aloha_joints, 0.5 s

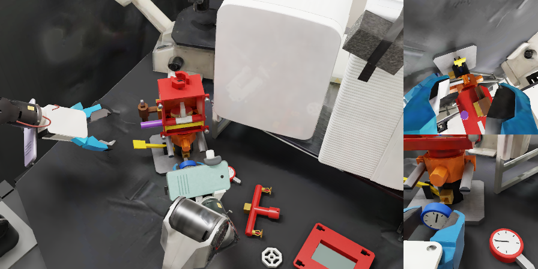R joints 6 111 -36 -53 -58 155, 418 -43 41, 64 69 -34, 73 -68 -2, 46. L joints -1 64 -53 -21 47 18, 345 149 156, 67 -30 -67, 66 65 37, 62. Camera -191 -482 1119, 53 34 -78, 54 -84 0
[-0.015, 1.118, -0.925, -0.364, 0.816, 0.305, 0.46, 0.110, 1.934, -0.622, -0.932, -1.010, 2.713, 0.34]

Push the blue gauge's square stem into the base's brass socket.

[-0.008, 1.079, -0.895, -0.362, 0.646, 0.663, 0.47, 0.110, 1.934, -0.622, -0.932, -1.010, 2.713, 0.01]
